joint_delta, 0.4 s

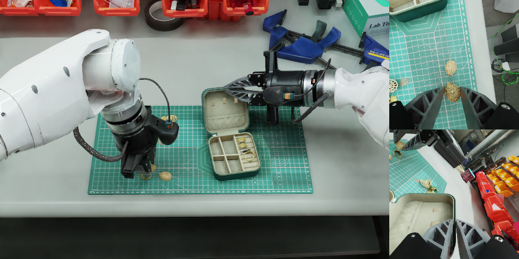R joints -170 57 131 -45 65 -59 33, 629 -103 98, 31 89 -33, 65 5 76, 4. L joints -21 -63 24 -75 -37 28 -73, 483 69 42, -4 -16 -99, -98 21 0, 20. Camera 2 0 850, 57 -3 -82, -4 -100 0

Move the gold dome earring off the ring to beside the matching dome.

R500500500500500500500496 L500492489486473596529496
